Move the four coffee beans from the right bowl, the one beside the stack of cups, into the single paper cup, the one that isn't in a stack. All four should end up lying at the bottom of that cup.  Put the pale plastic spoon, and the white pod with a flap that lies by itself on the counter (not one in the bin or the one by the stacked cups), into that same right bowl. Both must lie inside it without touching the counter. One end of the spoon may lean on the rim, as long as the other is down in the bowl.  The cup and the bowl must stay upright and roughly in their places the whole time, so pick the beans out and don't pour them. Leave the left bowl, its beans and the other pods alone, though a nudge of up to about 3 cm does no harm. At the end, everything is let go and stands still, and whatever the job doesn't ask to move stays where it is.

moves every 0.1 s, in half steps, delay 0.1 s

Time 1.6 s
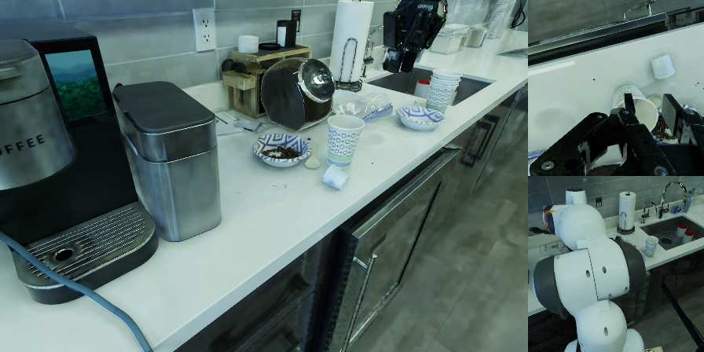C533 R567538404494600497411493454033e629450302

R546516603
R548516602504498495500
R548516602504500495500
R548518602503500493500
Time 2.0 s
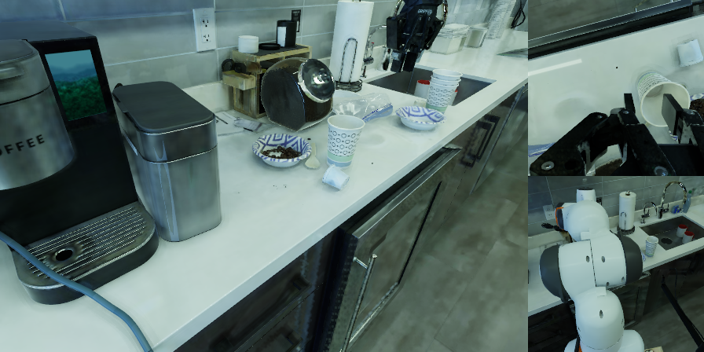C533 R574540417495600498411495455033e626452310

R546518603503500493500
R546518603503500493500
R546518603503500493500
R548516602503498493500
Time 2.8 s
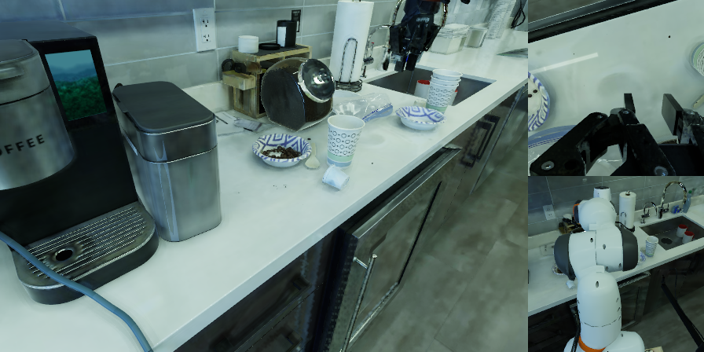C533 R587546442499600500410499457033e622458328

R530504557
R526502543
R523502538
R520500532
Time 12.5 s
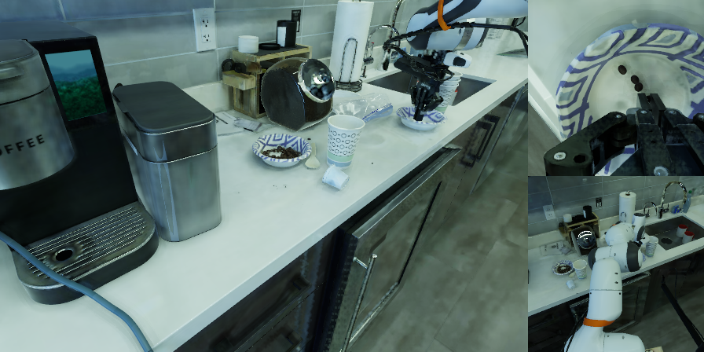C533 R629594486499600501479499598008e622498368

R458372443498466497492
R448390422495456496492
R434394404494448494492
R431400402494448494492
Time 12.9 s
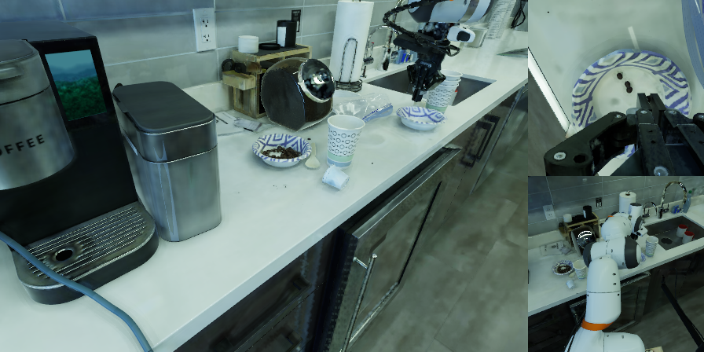C533 R621578483498600502463497593008e621488362

R435406401495450496492
R441420403495454496492
R446430404495456496492
R446444404495458496492
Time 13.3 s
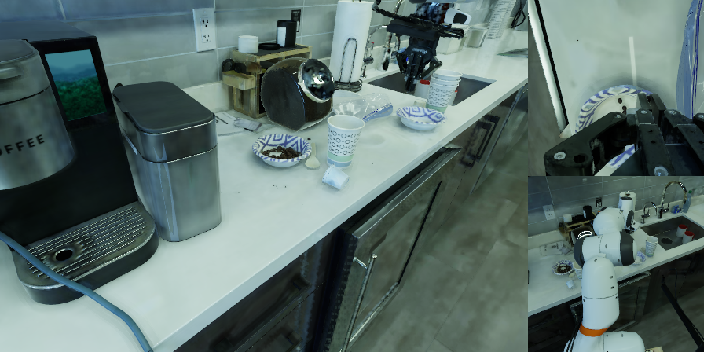C533 R609568473499600501442498582008e618478354

R444452405497458495492
R443462406498458497492
R442468409500456496492
R442474413502456496492
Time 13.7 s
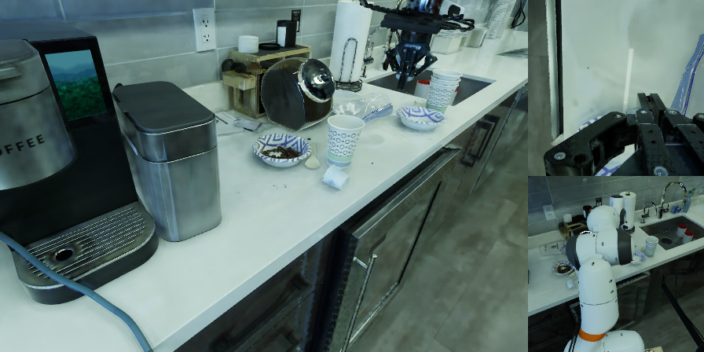C533 R599564464499600499429500570008e616472348

R444476417502456496492
R444476420502458496492
R445476421504458495492
R446476423505458497492
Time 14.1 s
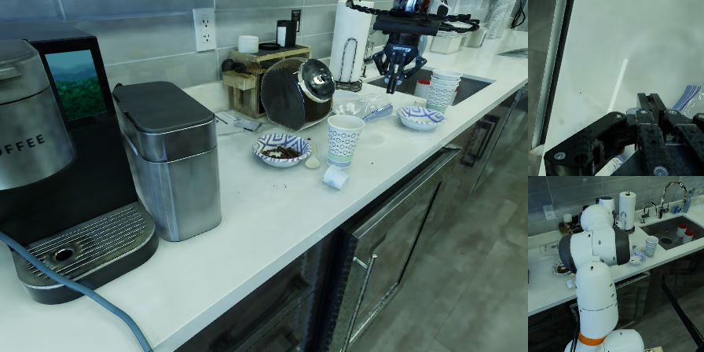C533 R586564452499600498414500552008e615467340

R446476423505458497492
R446476423505458497492
R447474425505458497492
R448476426505458497492
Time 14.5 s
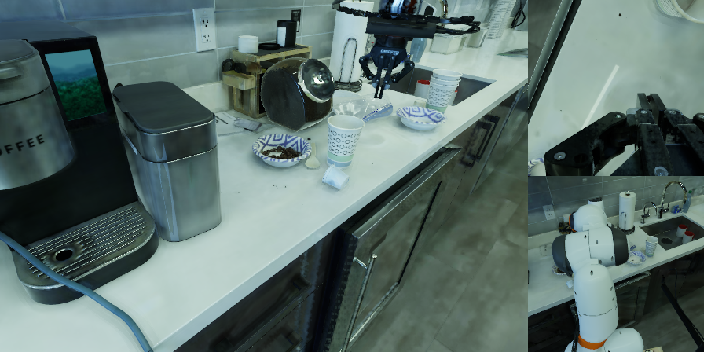C533 R575564444499600498407499536008e614464336

R449476428505458497492
R448476431505460497492
R450476434507464496492
R471476452507474496492
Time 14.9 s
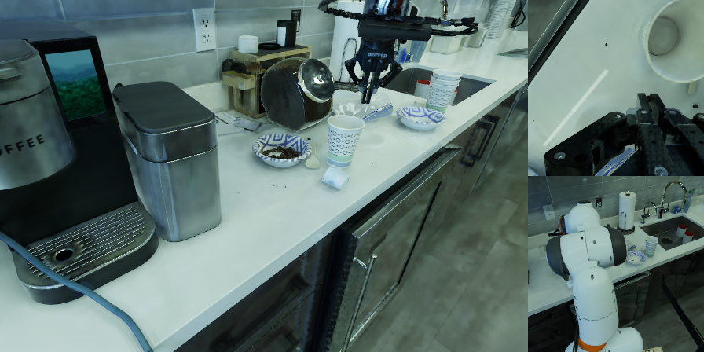C533 R562563432498600497401499514008e614461330

R477480458507482496492
R484484463505488497492
R485486467505492497492
R489486471505494497492
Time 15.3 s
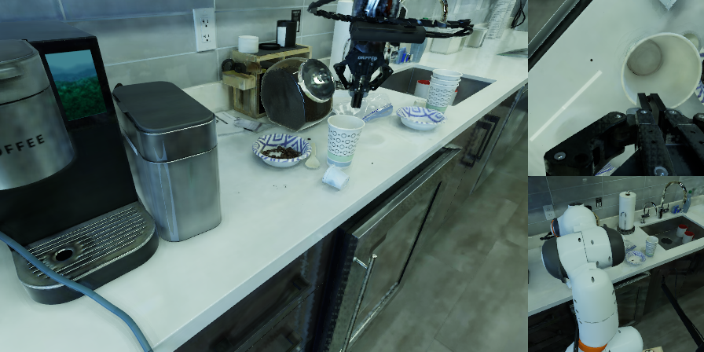C533 R555564426499600497400499506008e613460328

R495490480507496496492
R502492485507498496492
R505494490507500496492
R508496490507502496492
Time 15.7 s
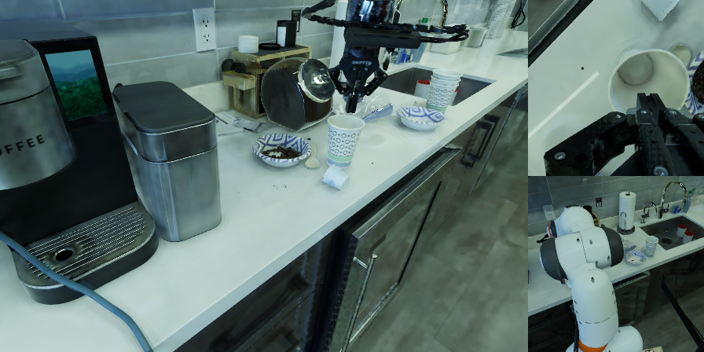C533 R552566423499600497400499503008e612460327

R507496493507502496492
R506496494505502497492
R506494494505502497492
R508490498505502497492
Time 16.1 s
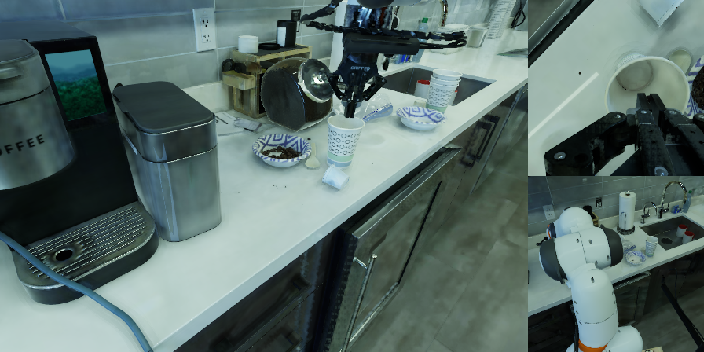C533 R551568421499600498400499503008e612460327

R507488500505502497492
R508484502505502497492
R509484504505502497492
R509482504505502497492
R509482504505502497492
R508484502505502497492
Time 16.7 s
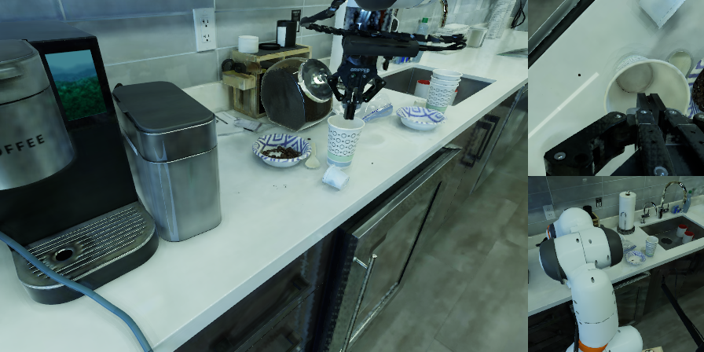C533 R551569421499600498400499503008e612460327

R507484500
R506488499
R505494497
R505500497
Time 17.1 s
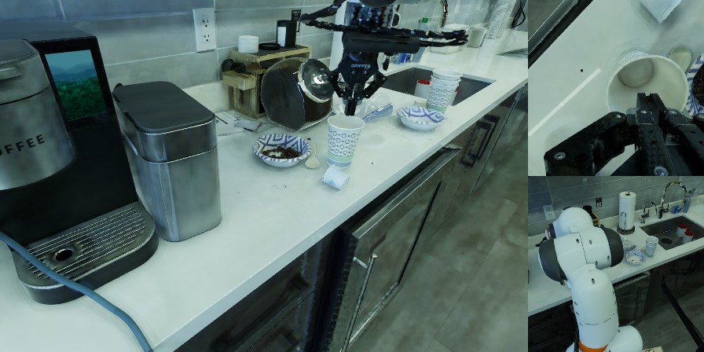C533 R552566421500600500400500503008e613459326

R505504497
R504504500
hold
hold
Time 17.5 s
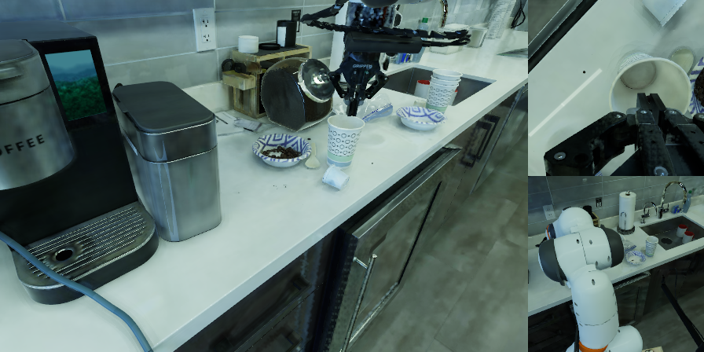C533 R552567421500600500400500504008e613459325

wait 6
R489520505
R482542509
R484562508
R487580506
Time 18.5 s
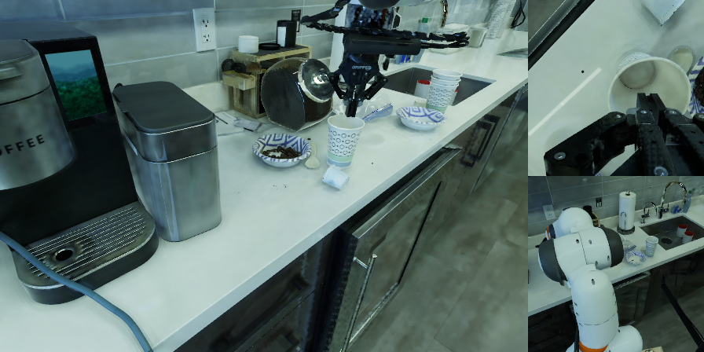C533 R552568421500600500400500503008e612459326

R491578505
R493570504
R493552504
R493538504
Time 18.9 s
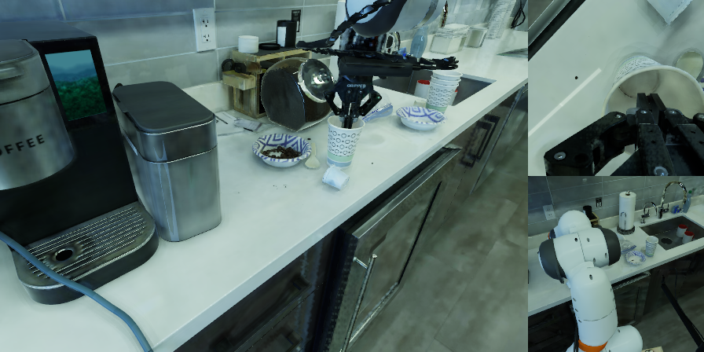C533 R551578421500600500400500503008e610461329

R493526504498500501514
R495518503498500501505
R494514501498500501505
R494510501
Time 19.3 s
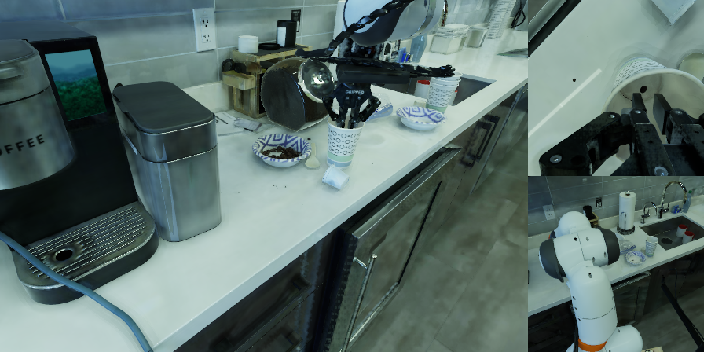C533 R551580421501600500400501503014e609462330

R494480501
R494450501
R501404506498506501515
R511364507497512499515
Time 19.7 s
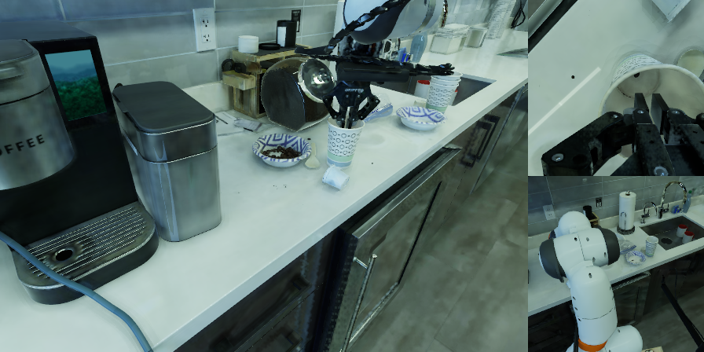C533 R550578422500600501400500503014e610462329

R535374519497520499512
R555402532496526498500
R574452544496530498500
R581490551495532499500
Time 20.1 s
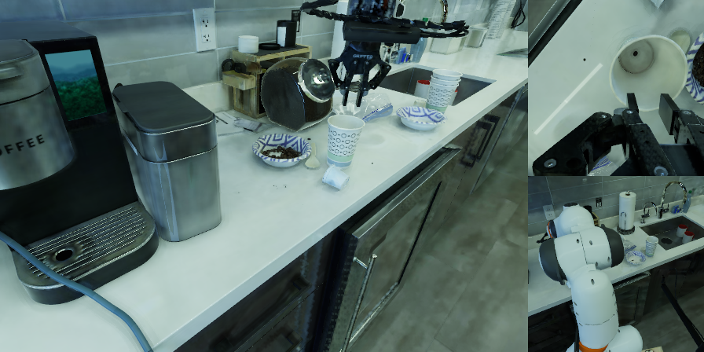C533 R554561426499600502401499511028e613459326

R581512556495534499500
R578518558493534500500
R570520560493534500500
R565520564494536501500
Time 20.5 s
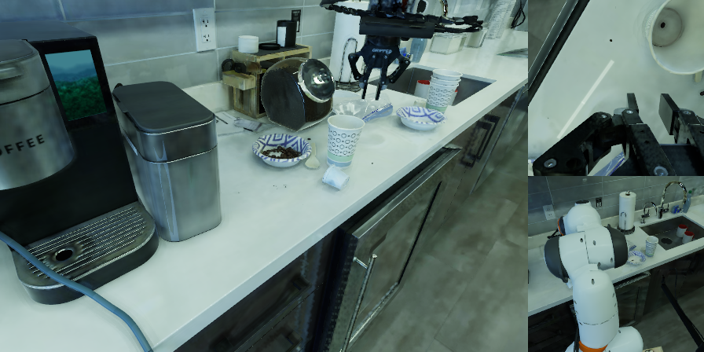C533 R566561433501600503403500525028e615459327

R563520565494536501500
R563520565494536501500
R564520566493534504500
R564520566493534504500
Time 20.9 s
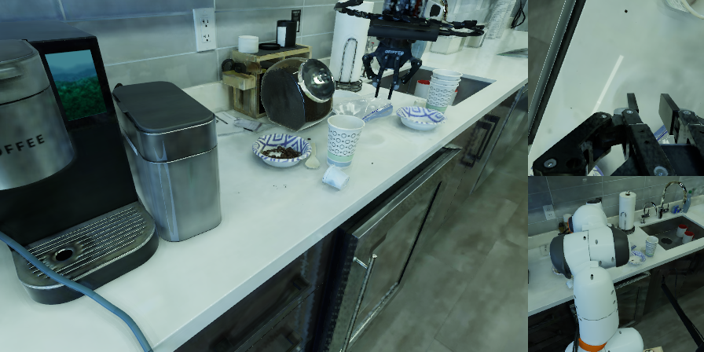C533 R579563443502600503409500542028e616461332

R564520566493536504500
R564520566492536502500
R563522565492536502500
R564522566492534502500
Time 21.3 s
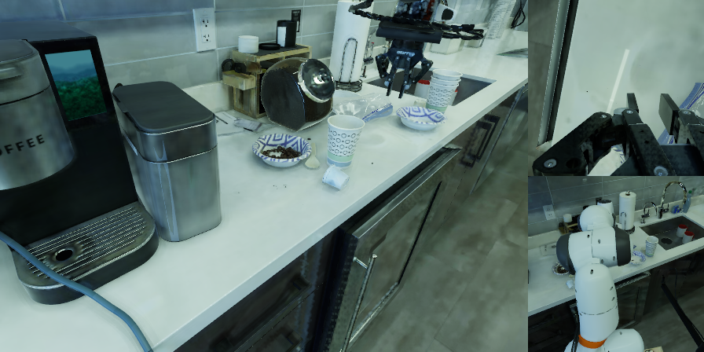C533 R591566453502600503418500557028e616465338

R564522566493534504500
R564522566493534504500
R565522568493536504500
R563522569493536504500
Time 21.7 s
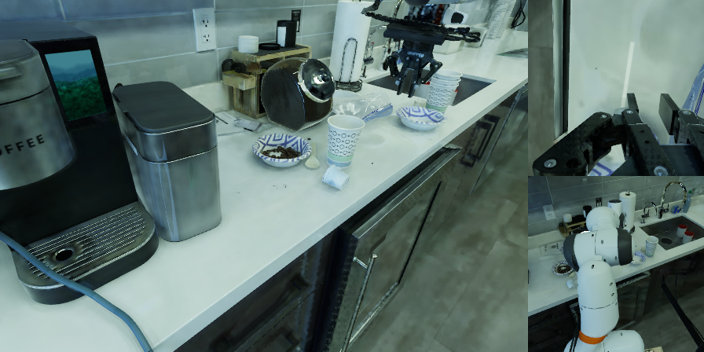C533 R602568461502600502428500569028e617469345

R563522569493534504500
R563524569493534504500
R563524569493534504500
R563526569495534503500
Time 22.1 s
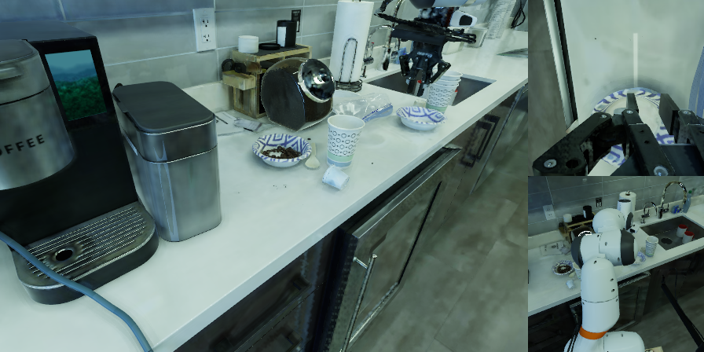C533 R612570469502600502439500579028e619474351

R562532570496530505500
R556538564494526506500
R539534549494518506500
R526542538494512506500
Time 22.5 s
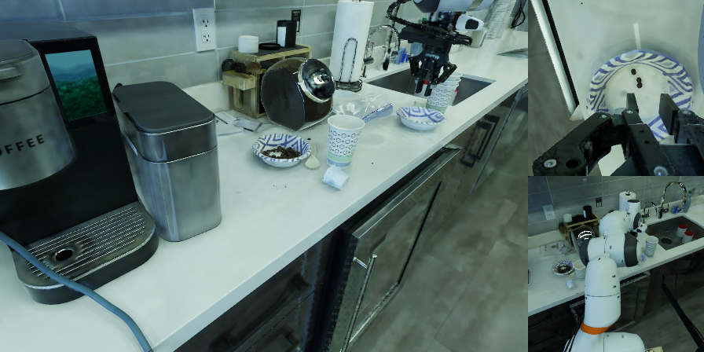C533 R624573479502600502452499588028e621483359

R512544528494508506500
R506546522494506506500
R503542517494504506500
R504536514494504506500
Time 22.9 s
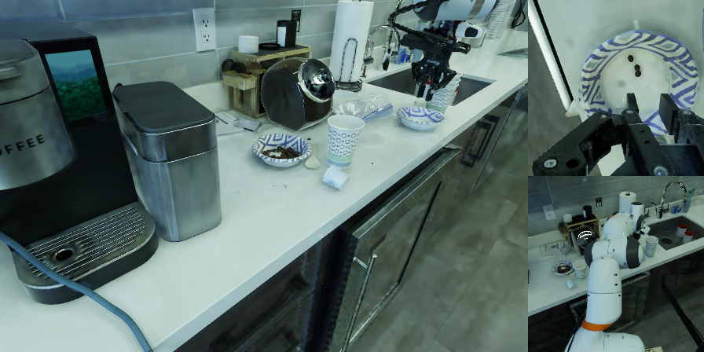C533 R628578483503600502455500589028e623489363

R501530509494504506500
R497528507494504506500
R495528503495502508500
R494528501495502508500
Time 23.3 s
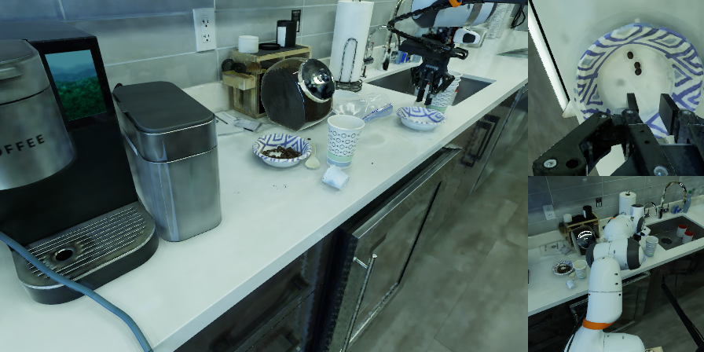C533 R629582484503600501455500589028e623492365

R495530503497502507500
R495524503497502507500
R494520506497502507500
R494514506498502508500
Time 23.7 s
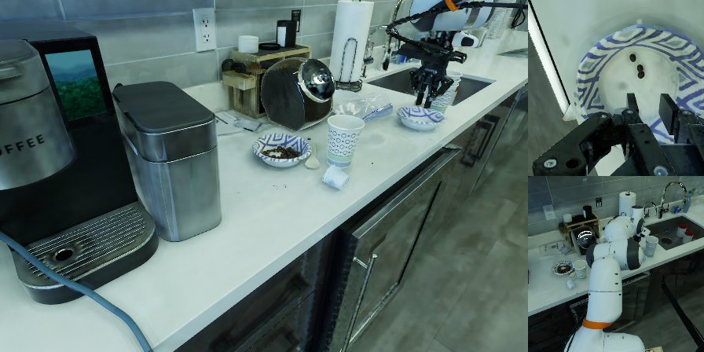C533 R629584484503600500455501589028e623493365

R494512506500502507500
R494510506500502507500
R494510506500502507500
R496510505499502505500
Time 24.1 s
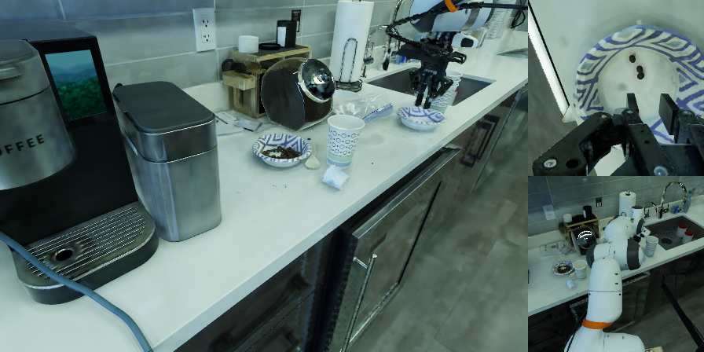C533 R629584484503600500455501589028e623493366

R496508505
R497506502
R496502500
R496498498
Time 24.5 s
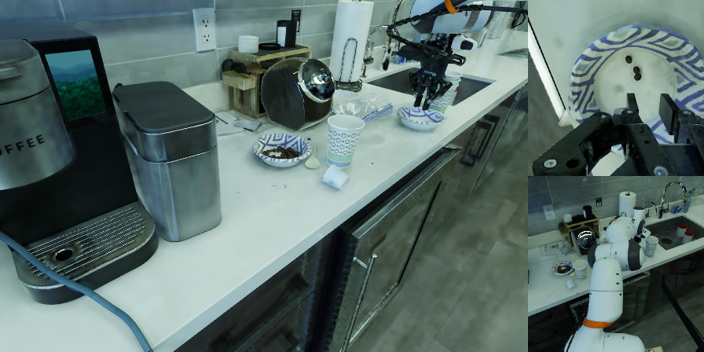C533 R629586485501600500456500590028e624494366

R497496495
R499496494
R501498495
R501498495
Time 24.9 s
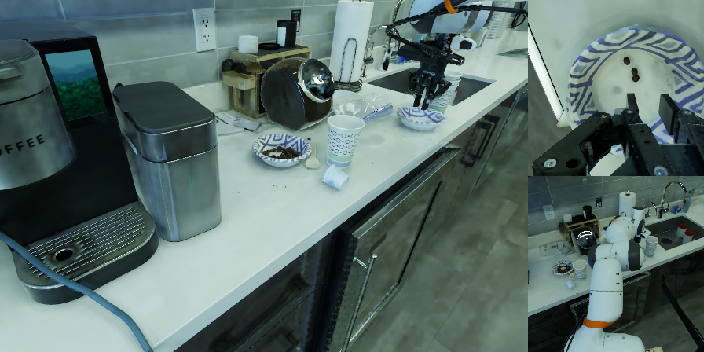C533 R628586485500600500456500590028e624495367

R502500496
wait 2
R501518497
R501538497
R501556497
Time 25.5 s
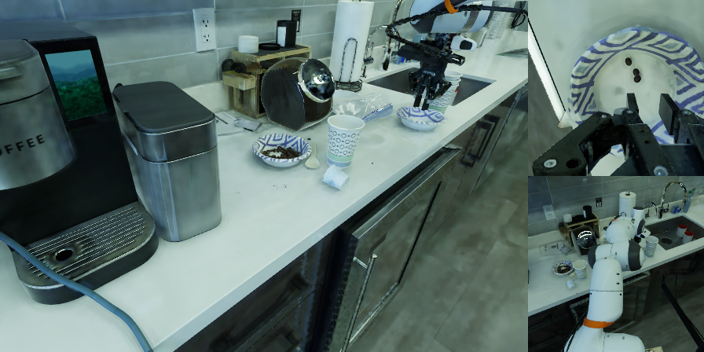C533 R628586485500600499456501590028e624495367

R500570500
R498566504
R499558505
R498544508
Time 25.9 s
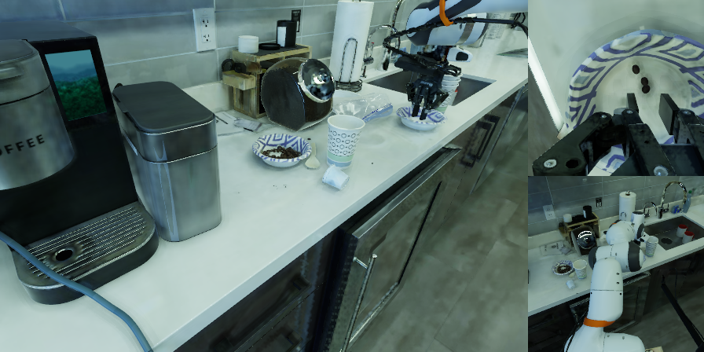C533 R628595484501600497456503590028e623498368

R500534507
R498524508
R500520507
R498516508
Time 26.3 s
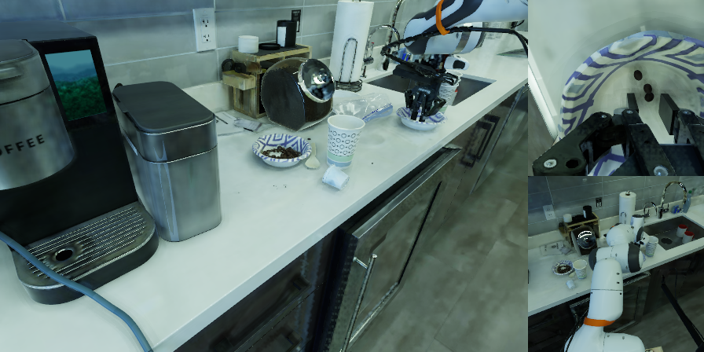C533 R628599484501600497456503590028e623500369

R500514507
R499514505505500501472
R499514505505498501472
R499514505505498501475
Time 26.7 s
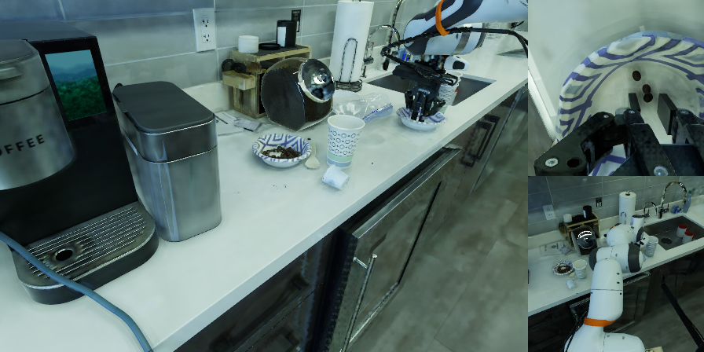C533 R628599484501600498456502590020e623500369

R499514503504498502485
R499512503503498501493
R501510502503500501493
R500490500503500501493
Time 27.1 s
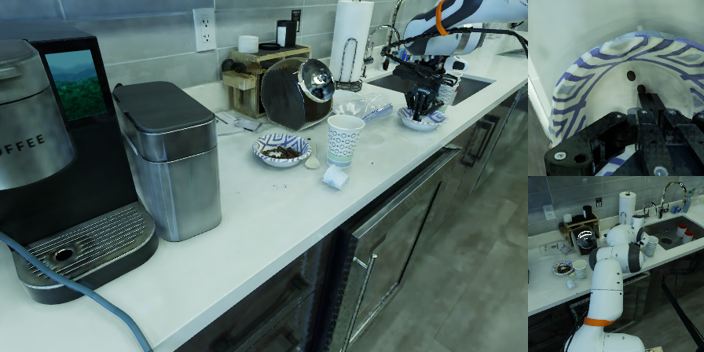C533 R628599485500600499456502590007e623500369

R499470498
R492422491500496500493
R486374485500494500493
R463346462500480500493
